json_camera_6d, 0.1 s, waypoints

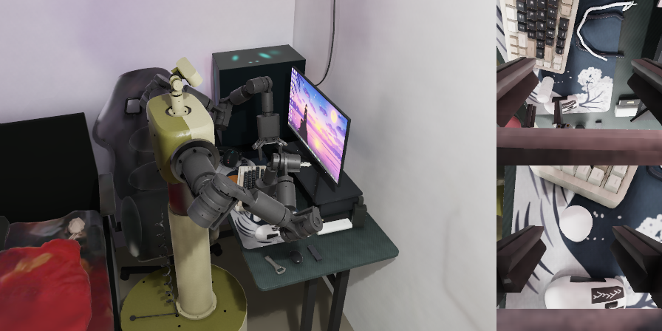R 48 175 1925, -14 56 81, 93 -21 31, 58. L 99 -30 2024, 6 94 35, 98 -13 16, 76. Camera 1320, 0 -83 -56
{"right": {"position": [0.048, 0.175, 1.925], "rotation": [-0.342, -0.800, 0.494, 0.929, -0.207, 0.308], "gripper": 0.058}, "left": {"position": [0.099, -0.030, 2.024], "rotation": [-0.197, -0.328, 0.924, 0.978, -0.128, 0.163], "gripper": 0.076}}

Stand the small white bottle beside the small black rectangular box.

{"right": {"position": [0.043, 0.193, 1.950], "rotation": [-0.338, -0.801, 0.495, 0.930, -0.202, 0.309], "gripper": 0.060}, "left": {"position": [0.098, -0.029, 2.026], "rotation": [-0.195, -0.314, 0.929, 0.978, -0.131, 0.161], "gripper": 0.078}}
